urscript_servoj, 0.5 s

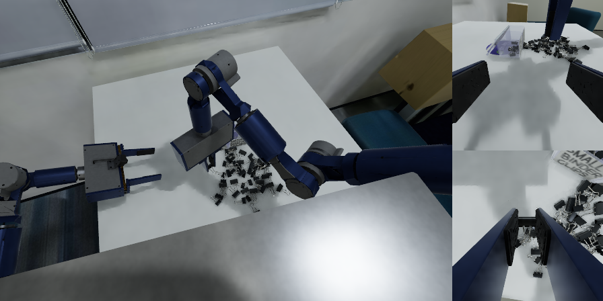R joints -57 113 61 -81 -2 120 10, 422 -37 83, 1 -1 -100, 43 -90 1, 17. L joints -94 -86 98 -103 -70 81 69, 464 124 85, 11 -93 -35, -99 -12 0, 86. Torso joints 495. Base. Head -14 58. Camera 117 -14 655, 51 -13 -85, -24 -97 0
servoj([-0.9898, 1.9743, 1.0618, -1.4099, -0.0342, 2.0984, 0.1788]) # right
rq_move(203) # right
servoj([-1.6370, -1.5012, 1.7134, -1.8030, -1.2223, 1.4181, 1.2018]) # left
rq_move(0) # left
set_torso([0.495])
set_base([0.000, 0.000, 0.0000])
set_head([-0.2453, 1.0123])

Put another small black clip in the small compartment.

servoj([-0.9755, 1.9729, 1.0818, -1.4097, -0.0333, 2.0985, 0.1814]) # right
rq_move(242) # right
set_base([0.000, 0.000, -0.0003])
set_head([-0.2438, 1.0103])
